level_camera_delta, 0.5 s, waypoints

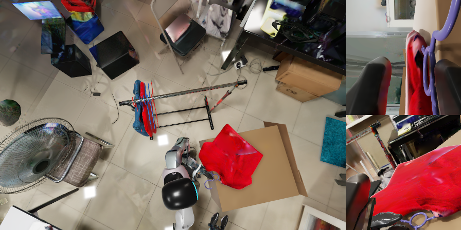R 281 1046 -397, 47 -6 88, 80 45 -40, 62. L 254 1201 -213, 81 1 -59, 0 100 1, 30. Camera 1222, 0 98 18, 100 0 0

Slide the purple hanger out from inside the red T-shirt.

R467546531500501540490 L445505582499506501536
